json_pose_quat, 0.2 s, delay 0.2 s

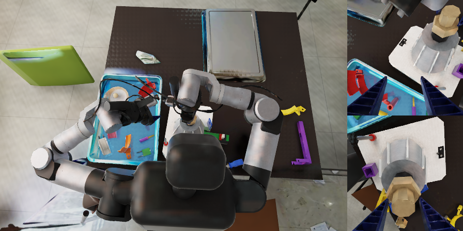R 339 -32 312, 0 -1 -100, 95 -31 0, 51. L 360 126 320, 38 -60 -70, -88 -46 -9, 57. Camera -47 22 1341, 35 2 -94, 4 -100 -1
{"right": {"position": [0.339, -0.032, 0.312], "rotation": [0.003, 0.809, 0.588, -0.005], "gripper": 0.051}, "left": {"position": [0.360, 0.126, 0.320], "rotation": [0.164, 0.780, -0.492, 0.350], "gripper": 0.057}}

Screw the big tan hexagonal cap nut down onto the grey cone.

{"right": {"position": [0.338, -0.032, 0.312], "rotation": [0.000, 0.507, 0.862, -0.005], "gripper": 0.048}}
